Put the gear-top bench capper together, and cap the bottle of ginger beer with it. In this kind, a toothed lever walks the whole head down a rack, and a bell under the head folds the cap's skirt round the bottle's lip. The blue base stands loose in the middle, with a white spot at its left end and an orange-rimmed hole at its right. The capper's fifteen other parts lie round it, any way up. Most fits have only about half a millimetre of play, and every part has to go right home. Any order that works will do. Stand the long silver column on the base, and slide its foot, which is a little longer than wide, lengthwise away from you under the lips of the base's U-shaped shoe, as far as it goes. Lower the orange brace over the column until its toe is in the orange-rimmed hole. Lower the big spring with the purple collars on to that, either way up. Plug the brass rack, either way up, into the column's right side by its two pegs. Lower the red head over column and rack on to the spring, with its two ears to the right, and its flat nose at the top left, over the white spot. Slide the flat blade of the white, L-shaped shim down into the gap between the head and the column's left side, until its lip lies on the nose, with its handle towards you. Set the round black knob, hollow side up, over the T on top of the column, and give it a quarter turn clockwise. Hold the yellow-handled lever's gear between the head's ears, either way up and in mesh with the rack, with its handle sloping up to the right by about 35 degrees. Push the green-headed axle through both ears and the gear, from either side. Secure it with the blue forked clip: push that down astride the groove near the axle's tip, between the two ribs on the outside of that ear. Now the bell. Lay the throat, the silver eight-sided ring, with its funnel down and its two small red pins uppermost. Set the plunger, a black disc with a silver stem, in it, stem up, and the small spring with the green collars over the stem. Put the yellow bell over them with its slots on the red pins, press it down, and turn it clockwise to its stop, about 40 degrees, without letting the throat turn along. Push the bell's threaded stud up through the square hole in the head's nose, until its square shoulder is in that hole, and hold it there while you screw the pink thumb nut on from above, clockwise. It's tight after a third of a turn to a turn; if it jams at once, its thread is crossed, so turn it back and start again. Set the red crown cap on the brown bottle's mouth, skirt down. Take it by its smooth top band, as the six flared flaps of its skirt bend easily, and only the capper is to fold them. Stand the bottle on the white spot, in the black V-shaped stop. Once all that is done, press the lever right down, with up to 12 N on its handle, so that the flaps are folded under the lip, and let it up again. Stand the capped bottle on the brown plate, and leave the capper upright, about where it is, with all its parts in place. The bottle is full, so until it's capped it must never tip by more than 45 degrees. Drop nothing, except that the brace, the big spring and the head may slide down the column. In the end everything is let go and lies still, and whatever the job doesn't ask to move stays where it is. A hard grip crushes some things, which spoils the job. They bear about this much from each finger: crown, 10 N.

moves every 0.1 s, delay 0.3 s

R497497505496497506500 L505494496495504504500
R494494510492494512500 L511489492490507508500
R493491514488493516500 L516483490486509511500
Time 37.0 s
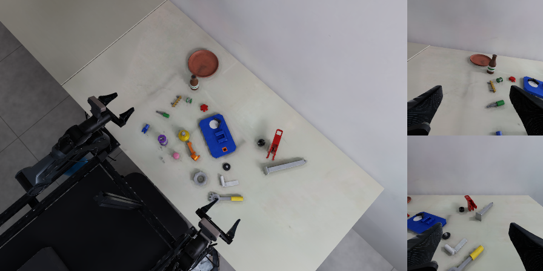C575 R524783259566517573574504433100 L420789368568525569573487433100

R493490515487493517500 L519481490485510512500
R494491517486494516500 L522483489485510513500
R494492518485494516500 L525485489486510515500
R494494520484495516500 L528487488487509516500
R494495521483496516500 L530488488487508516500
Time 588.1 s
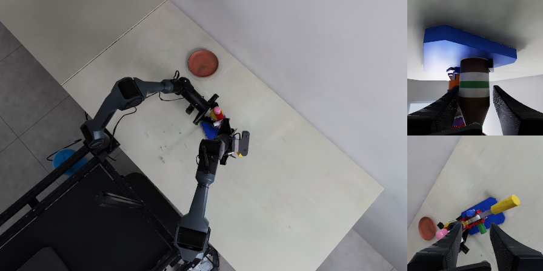C575 R528771322532586540490545411042 L517820356569553451558500581050

R505504487510513519500
R505504487510513518500
R506504487510513518500
R506505488509512517500
R505506489509511516500
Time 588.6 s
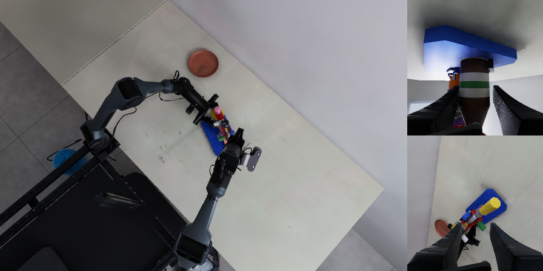C575 R531771316519587546462550422042 L517820356569553451558500581050

R503505492507508512500
R502506495506506509500
R502506496505505508500
R502507496505505507500
R502507496504505507500
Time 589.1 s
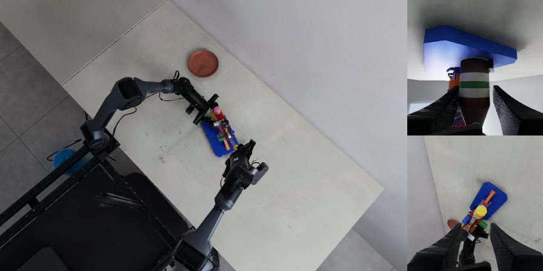C575 R534772310510584553440547436042 L517820356569553451558500581050

R502508496504505507500
R501506498504504505500
R500504499503502503500
R500503501
R500502501
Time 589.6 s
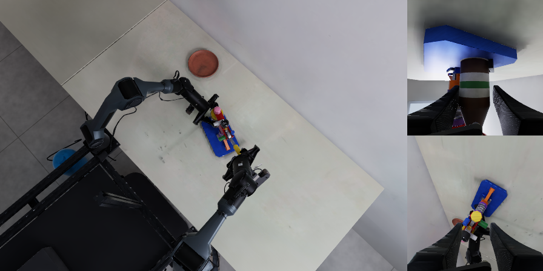C575 R535774308506582557431544442042 L517820356569553451558500581050

R500503501
R500503501
R500502501
hold
hold
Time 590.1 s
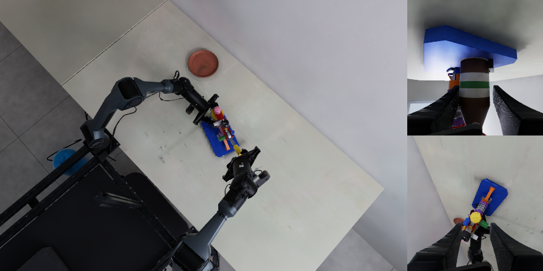C575 R535774308505581558430544444042 L517820356569553451558500581050

hold
R500507505
R500512509500499501500
R500515511
R499516511
R498514510499498501500
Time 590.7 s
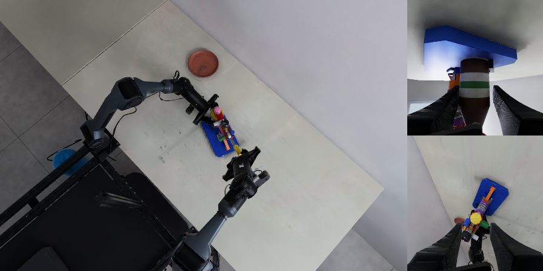C575 R535775308505581559430545445042 L517820356569553450558500581050

R498512509
R498511508
R498509506
R498510506
R498510507
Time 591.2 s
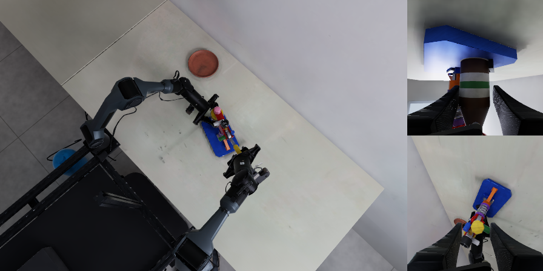C575 R536779311505581559430545444042 L517820356569553450558500581050

R498509506
R498507504499499501495
R498506503499499501495
R498505502499499501492
R498505502499499501492
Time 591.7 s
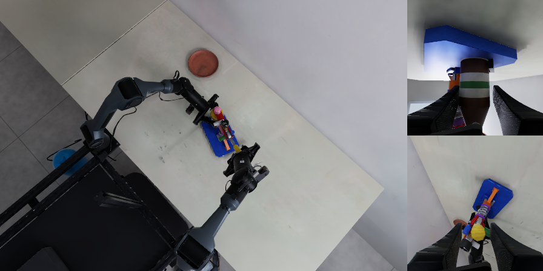C575 R536781313505581559430545444042 L517820356569553450558500581050

R498504502499499501492
R498503501499499501492
R498502501499500500492
R499501501500500500492
R499500500500500500492
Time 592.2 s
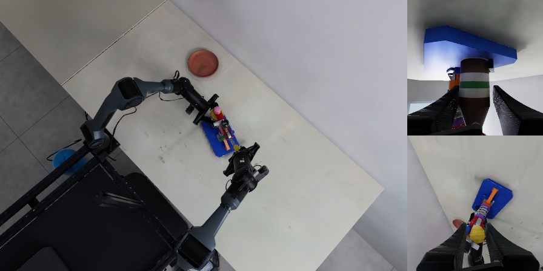C575 R536783314504581559430544444026 L517820356569553450558500581050

R501500499500500500492
R501500499500500500495
R500500500500500500495
R500500500500500500506
hold
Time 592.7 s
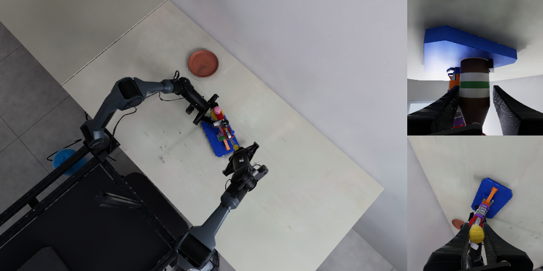C575 R535783314503581559430544443019 L517820356569553450558500581050

hold
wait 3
R502507497500503500500
R504514494501506500500
R504519493501510501500
R503522493501512502500
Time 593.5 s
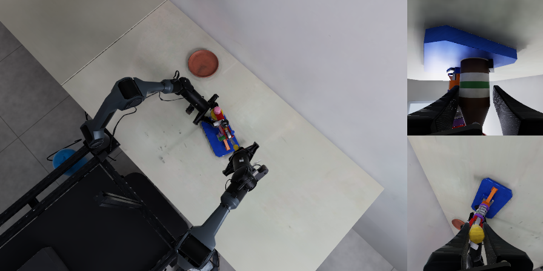C575 R535783314503581559430544443019 L517820356569553450558500581050

R503524493501512503500
R503524493501511504500
R502524495501510504500
R501524496500510505500
R500526497499510506500
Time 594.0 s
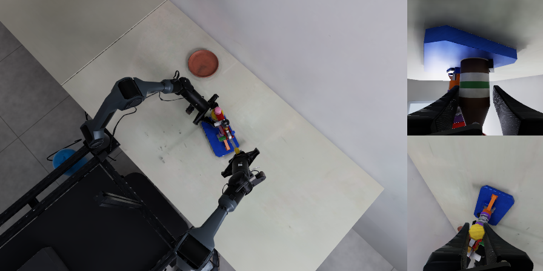C575 R537791312510580559423544454020 L517820356569553450558500581050

R500527498499510506500
R499528499498509507500
R499528499498508507500
R498528501498508508500
R497528502498507508500
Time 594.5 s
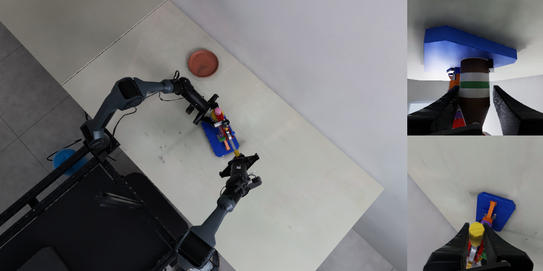C575 R537799311514580559416541465020 L517820356569553450558500581050

R497528503498507508500
R496527504497506508500
R496522504498504507500
R496518503498503505500
R496515503498502505500
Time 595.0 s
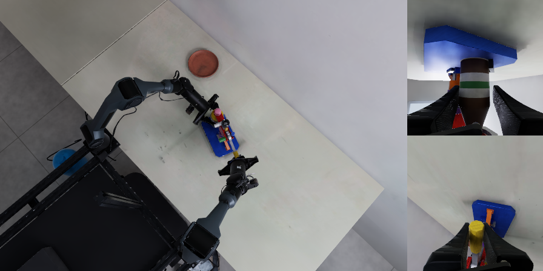C575 R537809312512582556409532472020 L517820356569553450558500581050

R496515504498502505500
R496515504498502505500
R496515505498502504500
R496514505498502504500
R496513505498501504500
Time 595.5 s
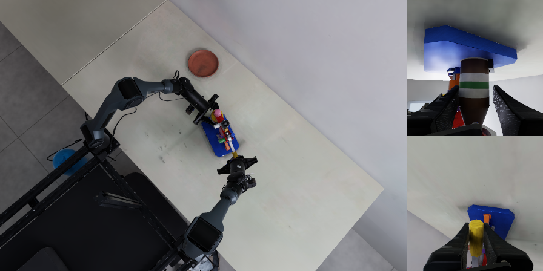C575 R536814313509583554407526475019 L517820356569553450558500581050

R497510504499501504500
R496510504499501504500
R496511505499501504500
R496510504498501504500
R496508503499501503500
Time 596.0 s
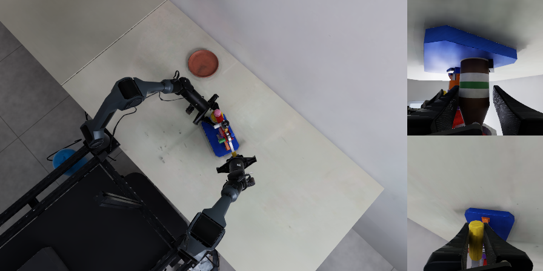C575 R536817314507584553406523476019 L517820356569553450558500581050

R497507502499500503500
R497506502
R497505502
R497505502
R497504501
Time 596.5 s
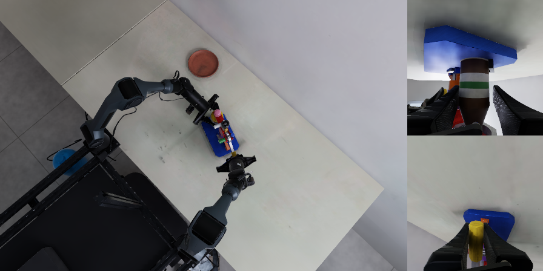C575 R535818315506584553405522476019 L517820356569553450558500581050

R498503501
R498502500
R498502500
R498502500
R498502501
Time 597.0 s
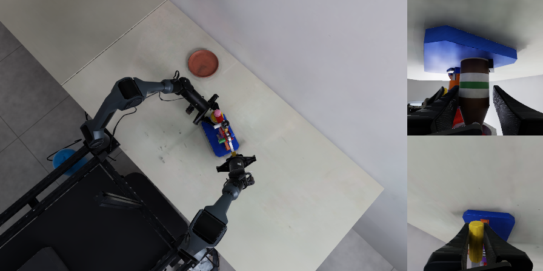C575 R535819315505585553405521476019 L517820356569553450558500581050

R498502500
R498502500
R498502500
R498502500
R498502500
R498502500
R498503501
R497504501
R497505502499500502500
R497505502
R497505502
R497504501
R497504501
R497504501
R497504501
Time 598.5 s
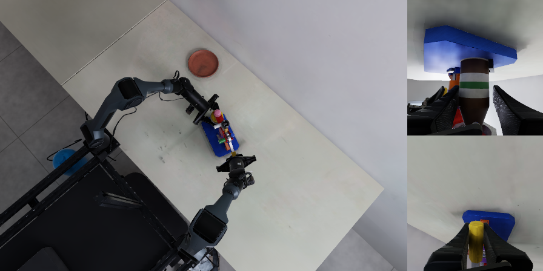C575 R535819315505585553405521476019 L517820356569553450558500581050

R497504501
R497504501
R497504501
R497504501
R497504501
R497504501
R497504501
R497504501
R497504501
R497504501
R500496497500500499500
R503488492501499497500
R504482489501498494500
R505475487502497492500
R506471487503497491500
R506469488503496490500
R506468490502494490500
R505467491502493490500
R504466492502492491500
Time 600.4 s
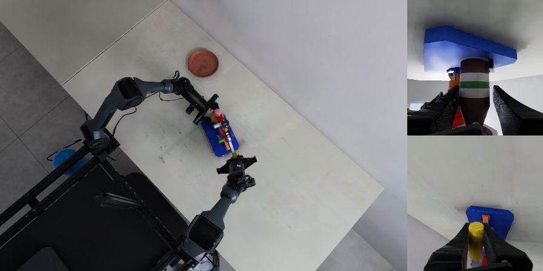C575 R536815313508584554407526475019 L517820356569553450558500581050

R504464494502491490500
R505463496502489490500
R504463497501488489500
R503462498501487490500
R501462500501486490500
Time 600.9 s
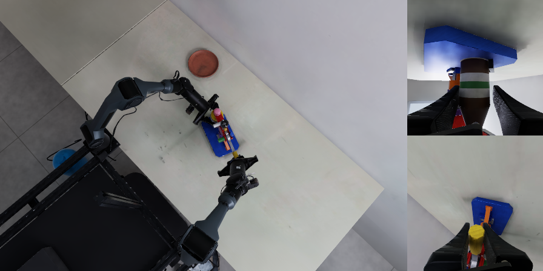C575 R537804311511581557412534468019 L517820356569553450558500581050

R500463501500485491500
R498463502500485492500
R496464504499484493500
R495464505498484494500
R497473503499489495518
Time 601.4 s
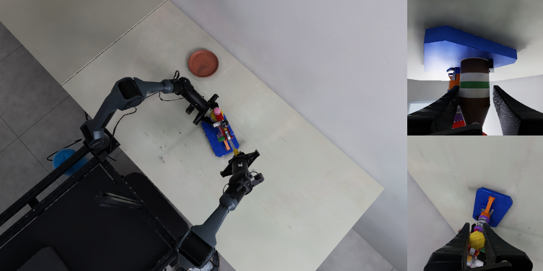C575 R537793312507581558420539455019 L517820356569553450558500581050

R499484499499493495518
R501491498500497496510
R502493498500498496500
R503492498501498496500
R503492498501498496500
